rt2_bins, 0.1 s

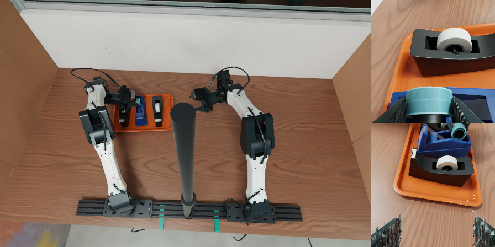R 458 -1 160, 4 87 -49, 95 12 29, 59. L 504 281 93, 26 -82 -52, -96 -16 -22, 37. Camera -107 17 1025, 47 1 -88, 4 -100 1

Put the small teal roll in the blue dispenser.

0 128 128 128 128 128 128 92 128 128 128 128 128 128 255
